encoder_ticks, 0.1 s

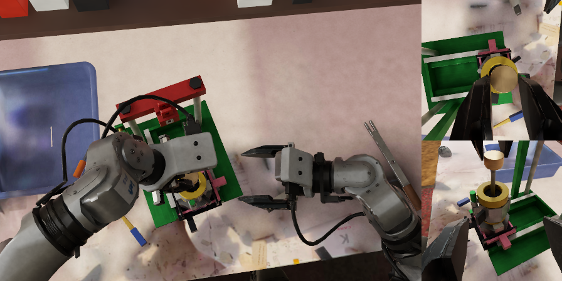R joints -34 -56 1 -28 54 45 53, 250 -49 166, 16 93 -34, 99 -17 0, 65. L joints -136 63 -96 -7 -77 59 -54, 255 44 190, 3 -46 -89, -99 -12 3, 24. Camera 107 22 899, 27 -3 -96, -9 -100 0
1657,1409,2061,1733,2662,2563,2646,65,502,2770,960,1965,1168,2721,1439,24

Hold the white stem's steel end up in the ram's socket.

1657,1409,2061,1733,2662,2563,2646,66,510,2776,962,1952,1160,2718,1457,0
